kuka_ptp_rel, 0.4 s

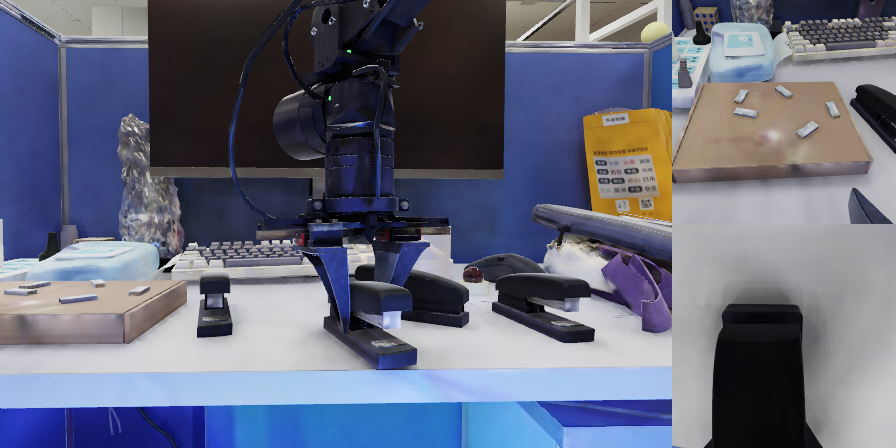R joints 39 129 107 -66 0 19, 334 -24 25, -3 -1 -100, 35 -94 0, 31. L joints -4 2 2 -11 -2 0, 240 290 117, 97 -5 -23, -5 -100 2, 88. Camera -32 -5 117, 100 1 -4, 1 -100 0

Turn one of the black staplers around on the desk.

R: PTP_REL {A1 -0.58, A2 -2.34, A3 -4.00, A4 1.62, A5 0.00, A6 -27.24}
R: GRIP(0.0)
